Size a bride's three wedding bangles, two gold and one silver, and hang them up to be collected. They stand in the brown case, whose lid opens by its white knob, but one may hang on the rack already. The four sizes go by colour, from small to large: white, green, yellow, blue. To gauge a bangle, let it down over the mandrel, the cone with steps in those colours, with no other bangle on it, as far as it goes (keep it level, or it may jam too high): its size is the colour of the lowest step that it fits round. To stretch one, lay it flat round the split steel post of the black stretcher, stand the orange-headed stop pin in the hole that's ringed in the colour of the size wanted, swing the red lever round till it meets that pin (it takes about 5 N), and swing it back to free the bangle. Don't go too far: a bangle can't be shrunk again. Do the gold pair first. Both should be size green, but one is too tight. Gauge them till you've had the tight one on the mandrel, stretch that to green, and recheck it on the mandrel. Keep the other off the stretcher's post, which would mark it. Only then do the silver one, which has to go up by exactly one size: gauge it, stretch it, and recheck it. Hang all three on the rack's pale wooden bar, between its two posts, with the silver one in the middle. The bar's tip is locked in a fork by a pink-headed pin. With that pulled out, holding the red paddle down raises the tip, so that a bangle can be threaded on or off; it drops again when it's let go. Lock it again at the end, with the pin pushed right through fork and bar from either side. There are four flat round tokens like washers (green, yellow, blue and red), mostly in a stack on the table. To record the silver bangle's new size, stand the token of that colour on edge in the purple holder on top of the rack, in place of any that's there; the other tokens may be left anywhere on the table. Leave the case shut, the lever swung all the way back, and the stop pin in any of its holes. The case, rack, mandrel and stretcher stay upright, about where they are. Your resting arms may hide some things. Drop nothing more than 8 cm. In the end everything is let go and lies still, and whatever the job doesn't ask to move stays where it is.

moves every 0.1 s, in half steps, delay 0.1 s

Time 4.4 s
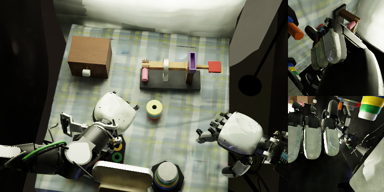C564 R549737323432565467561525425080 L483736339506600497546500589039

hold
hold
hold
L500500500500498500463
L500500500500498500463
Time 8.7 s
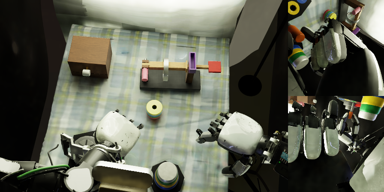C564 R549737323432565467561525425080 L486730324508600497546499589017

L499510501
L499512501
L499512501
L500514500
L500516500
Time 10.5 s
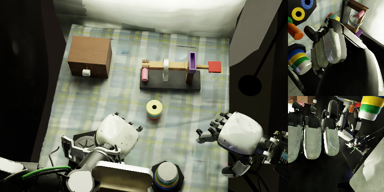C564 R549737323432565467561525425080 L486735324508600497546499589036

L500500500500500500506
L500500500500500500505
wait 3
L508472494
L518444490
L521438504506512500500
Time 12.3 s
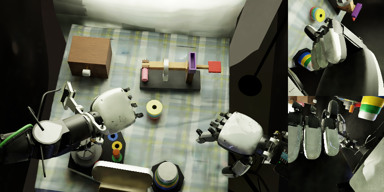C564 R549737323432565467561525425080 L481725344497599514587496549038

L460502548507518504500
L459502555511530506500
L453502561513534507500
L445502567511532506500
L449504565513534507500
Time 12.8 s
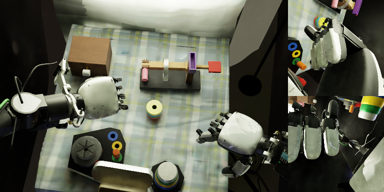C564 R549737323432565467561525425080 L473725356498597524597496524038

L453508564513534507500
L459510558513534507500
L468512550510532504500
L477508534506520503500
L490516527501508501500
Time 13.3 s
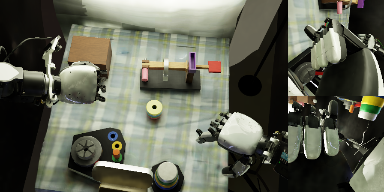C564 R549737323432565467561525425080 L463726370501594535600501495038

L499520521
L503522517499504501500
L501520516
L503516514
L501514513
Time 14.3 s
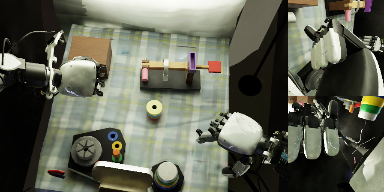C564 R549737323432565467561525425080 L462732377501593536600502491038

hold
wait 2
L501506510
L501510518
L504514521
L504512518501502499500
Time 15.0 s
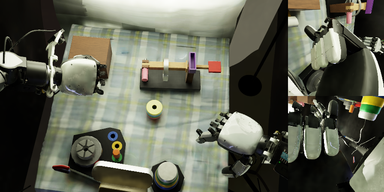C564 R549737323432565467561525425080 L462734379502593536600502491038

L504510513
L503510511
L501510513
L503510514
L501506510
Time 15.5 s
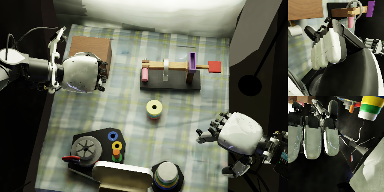C564 R549737323432565467561525425080 L463736382503593537599501490038

L501502504
hold
hold
hold
L500500500499500499460
L500500500499500499460
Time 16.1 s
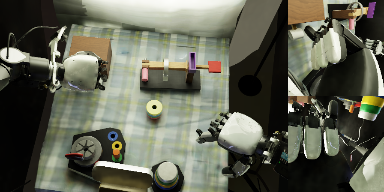C564 R549737323432565467561525425080 L463736383503593537599501490033

L500500500500500500476
L500502500500500500485
L500500500500500500485
L500500500500500500485
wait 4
L501480510506498500490
L503458520513496499490
L504444530517496497490
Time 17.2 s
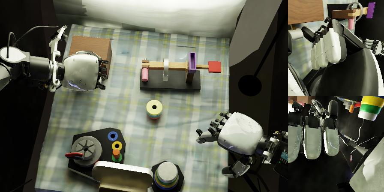C564 R549737323432565467561525425080 L463735384503593537600501490019

L504442538520496497490
L501448544520494497490
L501452549520492497490
L503460554518492499490
L503464557518492499490
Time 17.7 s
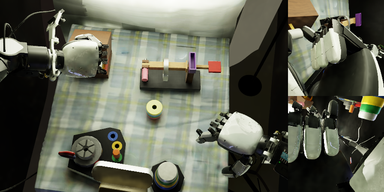C564 R549737323432565467561525425080 L465724392503586551600501492019

L503472559518492499490
L503478559517492500490
L503486562514494500490
L504492564517494500490
L504500561516494499490
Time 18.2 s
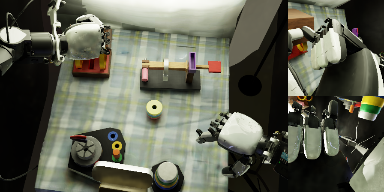C564 R549737323432565467561525425080 L466718406501577563600501496019

L504506549511494500490
L506508540508494500490
L504506524506498500490
L504506518504498501490
L504506518506498500490
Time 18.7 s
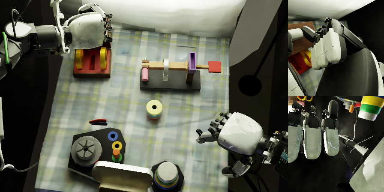C564 R549737323432565467561525425080 L466718415499571570600501500019

L507506518
L507508516504500501490
L507506516
L508506514504500499490
L508506514504498499490
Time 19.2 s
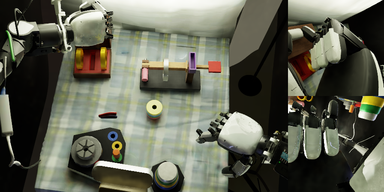C564 R549737323432565467561525425080 L466719419498569573600501501019

L507506507
L508502503
L507500501
L506500500
L506500500
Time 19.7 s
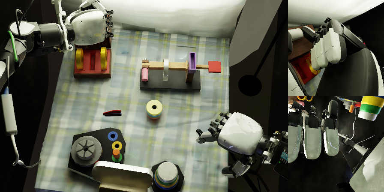C564 R549737323432565467561525425080 L466720421497567574600502503019

L506500500
L506500500
L506500500
L506500500
L504500499
L504498499
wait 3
L501498499500502500525
L501498499500502500525
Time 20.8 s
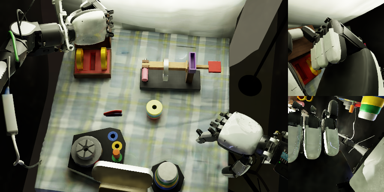C564 R549737323432565467561525425080 L466720421496567574600502503019

L501500499500500500521
L496502501500500500512
L493502501501500501508
L493502501500498503506
L493502501499498501505
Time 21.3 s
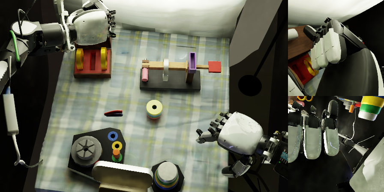C564 R549737323432565467561525425080 L468720421499567574600501501033

L492500503500498500505
L492500503
L494500503
hold
L500486475
L501468451
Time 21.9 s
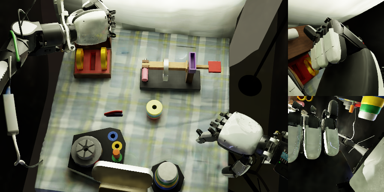C564 R549737323432565467561525425080 L467720420498567574600501502034

L500466446494492494500
L491470458489482489500
L486484472484474487500
L483490480482468484500
L487494482480468486500
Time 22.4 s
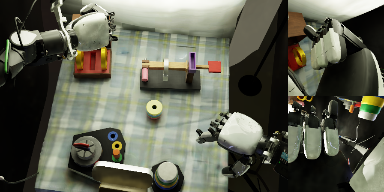C564 R549737323432565467561525425080 L467715411493575566599495516035

L490496482480470486500
L490496482482470484500
L487498482482468484500
L486500483484468484500
L487502484484468484500
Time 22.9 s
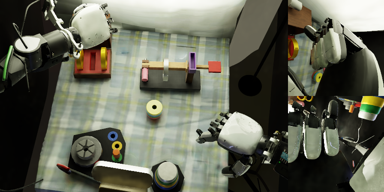C564 R549737323432565467561525425080 L464716407489587548589487544035

L487506482482468484500
L487504484484466484500
L487504484486466486500
L489508480484466484500
L490510479486468483500
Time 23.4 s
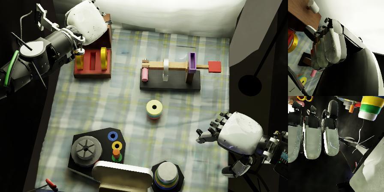C564 R549737323432565467561525425080 L461718403490595530569484570035

L489510480487468484500
L486510483489466486500
L487514482486464483500
L490516482487466484500
L494516480489466483500
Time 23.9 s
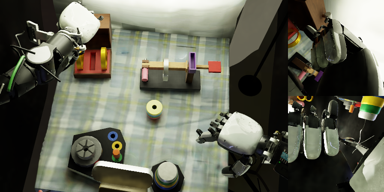C564 R549737323432565467561525425080 L458721398499599516542486589035

L494516480489466483500
L497520480489468483500
L499520482490466484500
L499520484490466484500
L501524493493478490500
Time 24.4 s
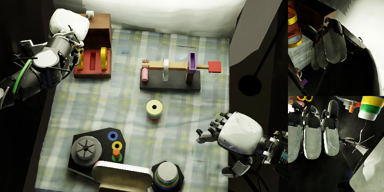C564 R549737323432565467561525425080 L456725394512599509510490599035

L503524500497492497500
L503524503
L503520503499498501500
L501518504
L506516503499498499500
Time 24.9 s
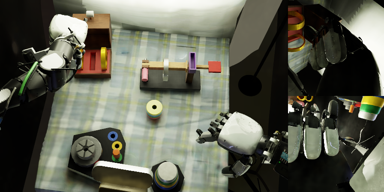C564 R549737323432565467561525425080 L456730394514599507502492600035

L503516503
L501514501499498499500
L501510501
L503504500
hold
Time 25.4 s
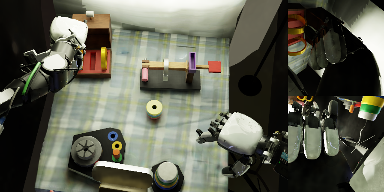C564 R549737323432565467561525425080 L456733394515599507500493600035

hold
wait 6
L501508504500500500534
L503518508500500500534
L503524508500500500527
L503524508499500501516
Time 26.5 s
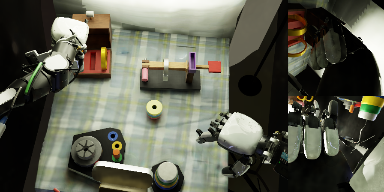C564 R549737323432565467561525425080 L456735395516599507500493600056

L501520507500500503510
L501512504500500500507
L500512503500500500506
L499512504500500500505
L500516506499500501505
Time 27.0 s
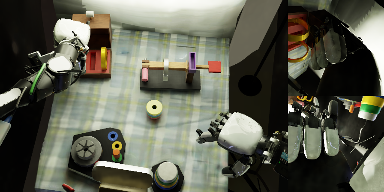C564 R549737323432565467561525425080 L457738397515599507500493600064

L500516506500500500505
L501510504500500500505
L499506501
hold
hold
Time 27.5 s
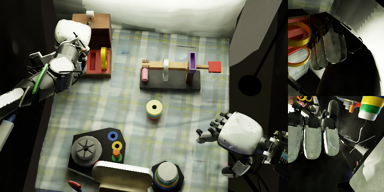C564 R549737323432565467561525425080 L457741398515599507500493600065

hold
L500500500500500500481
L500500500500500500481
L500500500500500500487
L500500500500500500494
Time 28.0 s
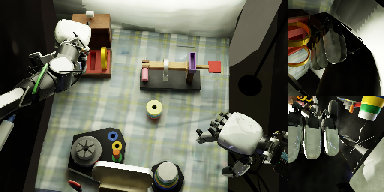C564 R549737323432565467561525425080 L457741398515599507500493600058

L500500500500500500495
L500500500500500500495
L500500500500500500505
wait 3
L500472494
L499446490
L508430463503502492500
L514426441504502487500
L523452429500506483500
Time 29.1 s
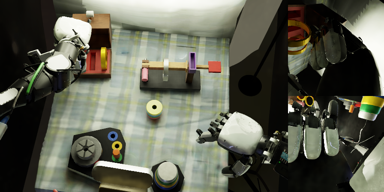C564 R549737323432565467561525425080 L459732393517598507502493600058

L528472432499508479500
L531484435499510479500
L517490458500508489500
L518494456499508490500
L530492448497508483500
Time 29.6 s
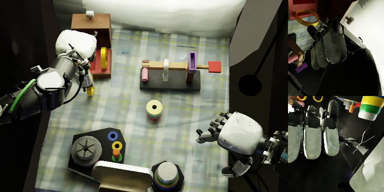C564 R549737323432565467561525425080 L467727379533594504507493599052

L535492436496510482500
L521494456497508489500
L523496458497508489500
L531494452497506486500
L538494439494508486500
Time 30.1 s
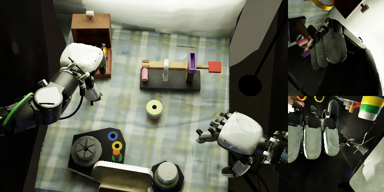C564 R549737323432565467561525425080 L475725368546589499513494599052

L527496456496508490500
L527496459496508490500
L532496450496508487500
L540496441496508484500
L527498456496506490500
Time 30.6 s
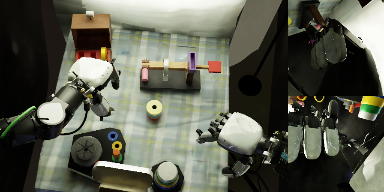C564 R549737323432565467561525425080 L485724356556582492519496598051

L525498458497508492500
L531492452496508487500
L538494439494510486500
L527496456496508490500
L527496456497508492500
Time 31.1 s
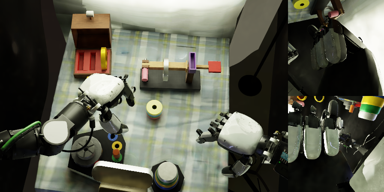C564 R549737323432565467561525425080 L493722344564575484526498597051

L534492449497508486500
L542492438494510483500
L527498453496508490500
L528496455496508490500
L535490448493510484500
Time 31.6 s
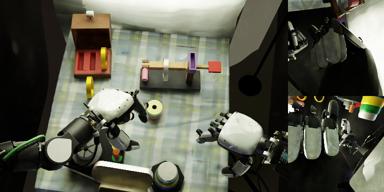C564 R549737323432565467561525425080 L501721333571567478532497595051

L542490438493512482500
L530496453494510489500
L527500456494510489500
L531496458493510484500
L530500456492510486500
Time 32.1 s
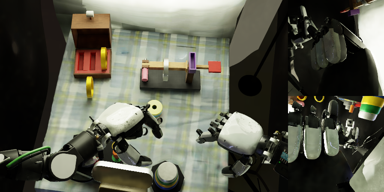C564 R549737323432565467561525425080 L509719322578555469539498592051

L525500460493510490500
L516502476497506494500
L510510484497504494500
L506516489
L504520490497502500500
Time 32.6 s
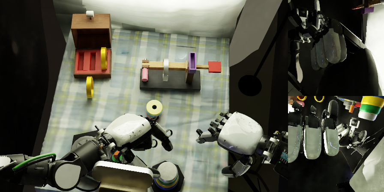C564 R549737323432565467561525425080 L514719315579547462544498590051

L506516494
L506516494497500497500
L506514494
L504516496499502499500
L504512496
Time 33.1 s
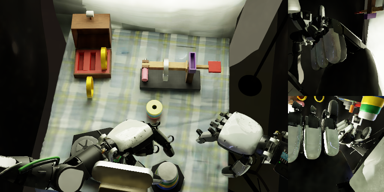C564 R549737323432565467561525425080 L515723313580545460545500589051

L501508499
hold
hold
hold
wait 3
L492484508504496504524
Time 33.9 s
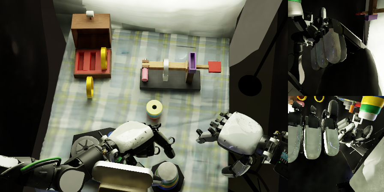C564 R549737323432565467561525425080 L515725313580545459546500589051

L486468517508494508524
L472472537514488514517
L459486552518484518511
L463494545514486514508
L462498547511486514506
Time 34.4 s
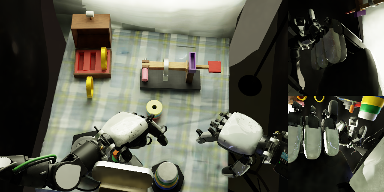C564 R549737323432565467561525425080 L510722320576558470539496592066

L456504555513484518505
L456502558511484517500
L458502559511484517500
L453504564513484518500
L452504565511484517500
